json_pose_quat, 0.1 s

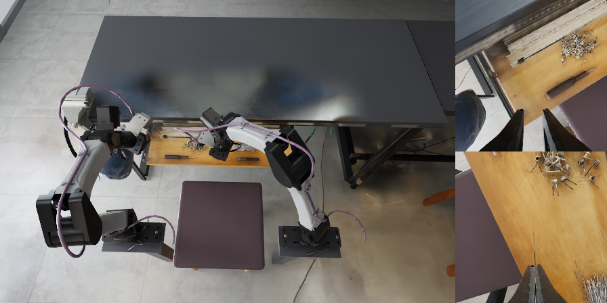R 302 19 48, 6 17 -98, 95 -32 0, 0. L 305 281 151, 49 -30 -82, -51 -86 1, 16. Camera -160 -33 977, 46 2 -89, 3 -100 -1
{"right": {"position": [0.302, 0.019, 0.048], "rotation": [0.053, -0.810, -0.579, -0.073], "gripper": 0.000}, "left": {"position": [0.305, 0.281, 0.151], "rotation": [0.084, 0.920, -0.249, 0.290], "gripper": 0.016}}

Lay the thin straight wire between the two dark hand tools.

{"right": {"position": [0.302, 0.025, 0.027], "rotation": [0.048, -0.809, -0.582, -0.061]}, "left": {"rotation": [0.084, 0.920, -0.249, 0.291]}}
